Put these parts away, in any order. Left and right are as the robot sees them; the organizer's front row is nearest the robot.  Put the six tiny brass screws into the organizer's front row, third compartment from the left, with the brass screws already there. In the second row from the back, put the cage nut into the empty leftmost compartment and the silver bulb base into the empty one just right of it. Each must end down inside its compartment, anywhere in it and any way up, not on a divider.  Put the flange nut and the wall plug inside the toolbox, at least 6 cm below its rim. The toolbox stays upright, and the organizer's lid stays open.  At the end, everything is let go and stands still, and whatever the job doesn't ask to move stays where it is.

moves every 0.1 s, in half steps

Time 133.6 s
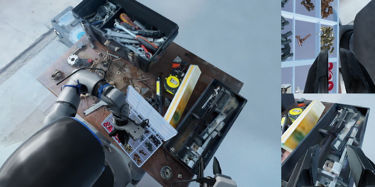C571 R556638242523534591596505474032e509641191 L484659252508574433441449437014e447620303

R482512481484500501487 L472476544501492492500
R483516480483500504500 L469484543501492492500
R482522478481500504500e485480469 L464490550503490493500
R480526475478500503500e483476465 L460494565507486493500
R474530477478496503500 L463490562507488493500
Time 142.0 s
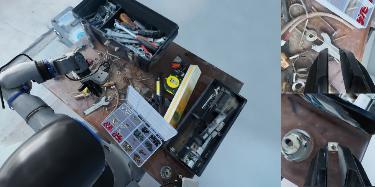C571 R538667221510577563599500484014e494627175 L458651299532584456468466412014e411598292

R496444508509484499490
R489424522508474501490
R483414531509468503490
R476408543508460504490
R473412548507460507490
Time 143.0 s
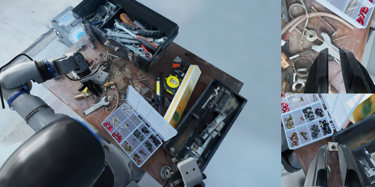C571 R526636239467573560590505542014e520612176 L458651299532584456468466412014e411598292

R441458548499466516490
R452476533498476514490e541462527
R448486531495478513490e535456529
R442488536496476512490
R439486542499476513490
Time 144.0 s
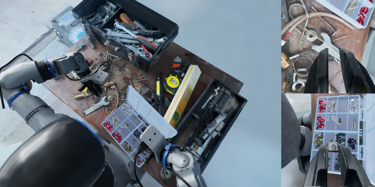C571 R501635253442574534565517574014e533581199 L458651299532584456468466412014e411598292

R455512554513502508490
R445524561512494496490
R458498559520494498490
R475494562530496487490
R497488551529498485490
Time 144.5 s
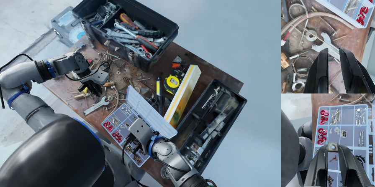C571 R491642259439572533564520574014e536581211 L458651299532584456468466412014e411598292

R504488537521498488490e518540497
R512474535521496485490e502510496
R512484524513500491490
R511488519510502493490
R512492514507504495490
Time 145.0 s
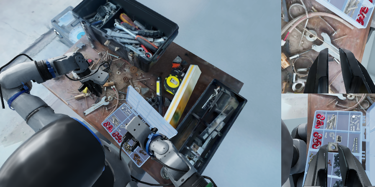C571 R490641262441572537563512576014e538587211 L458651299532584456468466412014e411598292

R509496509
R507496507
R505498507
R502498503
hold
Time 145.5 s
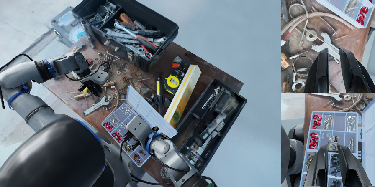C571 R491640263443572539564510576014e538587210 L458651299532584456468466412014e411598292

hold
hold
R517500486
R534500472
R551498457
R553500446
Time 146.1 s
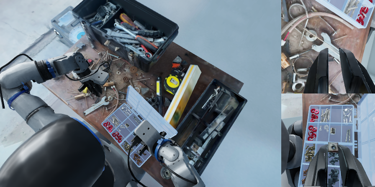C571 R499640259444572541567510574013e536586203 L458651299532584456468466412014e411598292

R534500462500494500490
R529502465500494500490
R529502468
R536502465
R527502472
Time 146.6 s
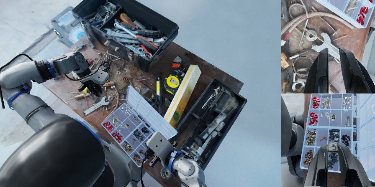C571 R507639251444572541566509575013e532585193 L458651299532584456468466412014e411598292

R522500475
R517502479
R515502482
R511502485
R511502485
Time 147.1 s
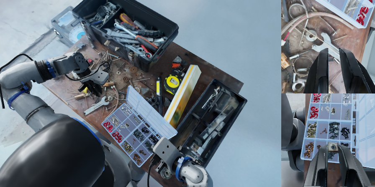C571 R511639248443572541565509575013e530585189 L458651299532584456468466412014e411598292

R511502485
R511502485
R506502488
R503502493
R499502496
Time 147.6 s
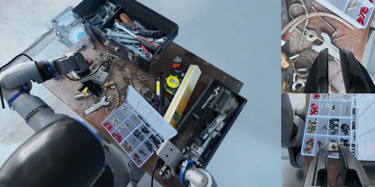C571 R513639246443572541565509575013e529585188 L458651299532584456468466412014e411598292

R499502496
R498502497
R498502497
R498502497
hold
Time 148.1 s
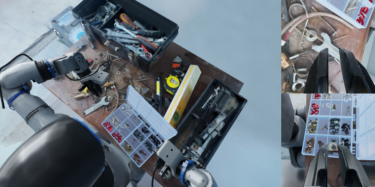C571 R513639246443572540565510575013e529585188 L458651299532584456468466412014e411598292

hold
Re503526491
Re506554481
R497508492493502505490e508576477
R491524480484504511490e511582485
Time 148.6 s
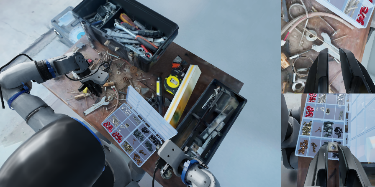C571 R514636248445571545565502576013e529593185 L458651299532584456468466412014e411598292

R490526478482502510490e510584493
R490520482486502508490e507588500
R491516487489502508490e505572504
R491510494493500507490
R491504501498498504490
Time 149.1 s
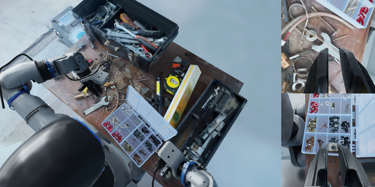C571 R513640245443572540566510574013e530605184 L458651299532584456468466412014e411598292

R492498506
R495496506
R499494506
R502494506
R501496504
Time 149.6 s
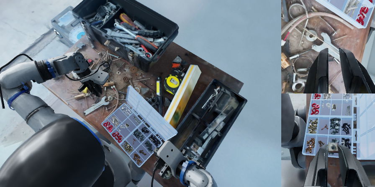C571 R513639245443571540565510575013e531607184 L458651299532584456468466412014e411598292

hold
hold
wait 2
R484504509497500507490
R470508516494502512490
R450510523487506524490
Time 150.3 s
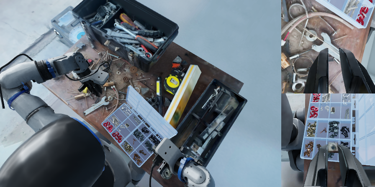C571 R510640248442570541566511575013e533607187 L458651299532584456468466412014e411598292

R438512523482508530490
R429518528481508528490
R422526528481506525490
R422530525480506524490e531534569
R427538524482502513490e524548580
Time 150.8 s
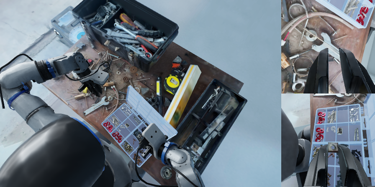C571 R496642258433563540566524571013e540611201 L458651299532584456468466412014e411598292

R433544527487498502490
R436546530491496494490
R446548535497496485490
R452548543503494476490
R463544538504496475490
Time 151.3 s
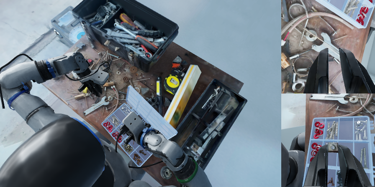C571 R483650268437568538564518574013e540622222 L458651299532584456468466412014e411598292

R476540539505498472490
R488534535505500472490
R490526534506498474490
R495518521503498483490
R496516515501500487490
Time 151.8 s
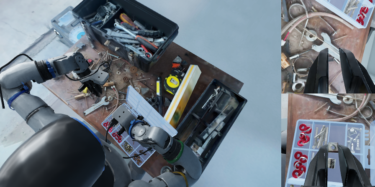C571 R480656275449576541566504575013e535625235 L458651299532584456468466412014e411598292

R498516514500500490490
R496514515500500490490
R498514514500500490490
R498512514503500491490
R496512512503500491490
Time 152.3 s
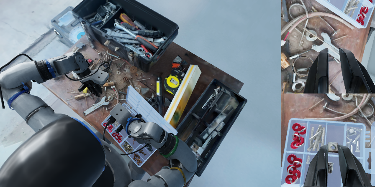C571 R479659277453579540566501575013e533626239 L458651299532584456468466412014e411598292

R498510514503500491490e495492518
R496506512503500493490e497488517
R496502508
R498498504
R498496504
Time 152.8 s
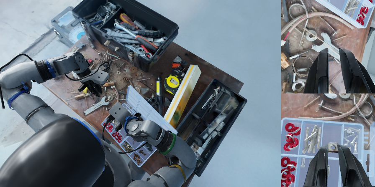C571 R479661279457581541567498575013e532625241 L458651299532584456468466412014e411598292

R497494502
R498494504
R498496501
R498496501
hold
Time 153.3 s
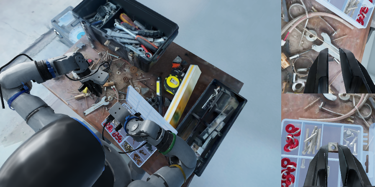C571 R479661279457580541566497575013e532625241 L458651299532584456468466412014e411598292

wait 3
R495504503
R492510506
R490514507
R493512505
R497514502
R497516500
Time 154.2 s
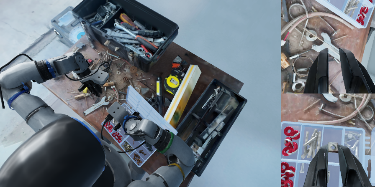C571 R477662280457580542566497575013e531625242 L458651299532584456468466412014e411598292

R497518500
R497514500
R498508501
R497504500
hold
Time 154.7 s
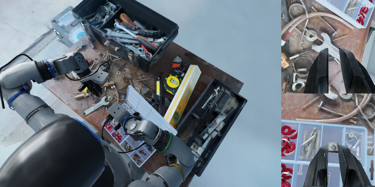C571 R477664280457580542566497575013e531626241 L458651299532584456468466412014e411598292

hold
hold
hold
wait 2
R500500500500500500514
R500500500500500500506
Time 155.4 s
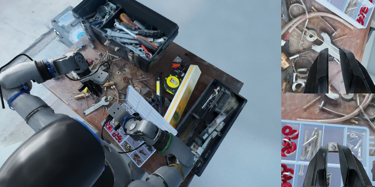C571 R477664280457580541566497575018e531626241 L458651299532584456468466412014e411598292

hold
hold
hold
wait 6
R505484494501498502500
R509466489503494500500
